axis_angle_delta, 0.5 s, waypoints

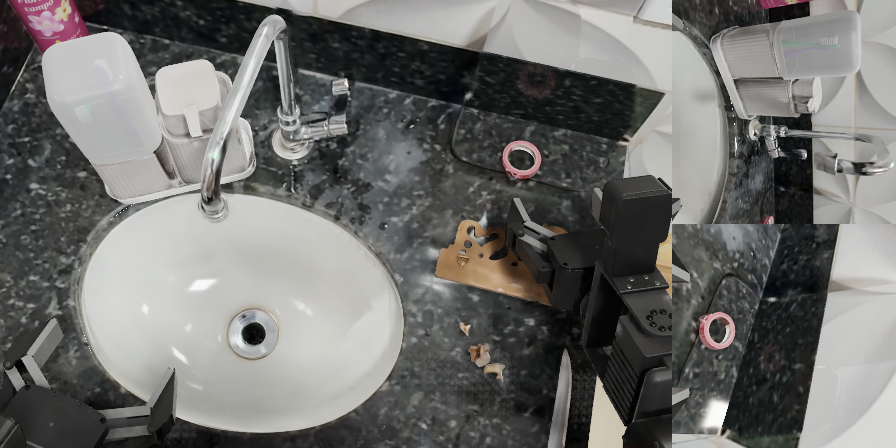R 499 -126 56, 80 33 -51, 38 -92 0, 76. L 256 231 100, 95 -13 -28, -13 -99 2, 107. Camera 164 13 750, 35 9 -93, 26 -97 0

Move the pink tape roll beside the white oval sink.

right position: 1.1 1.1 -0.4; rotation: -0.30 0.59 0.75 1.8; gripper: 7.5
